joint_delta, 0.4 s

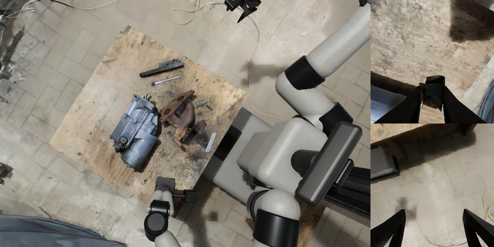R joints 0 131 -11 -115 55 -14 -55, 372 -392 181, 11 41 -91, 96 -27 0, 61. L joints -81 100 -95 -123 -40 -40 -49, 218 310 148, 0 0 -100, -45 89 -1, 23. Camera 258 120 1021, 4 -6 -100, -83 -56 0

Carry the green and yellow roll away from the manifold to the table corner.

R500500500500500500500501 L581473452622358545679495
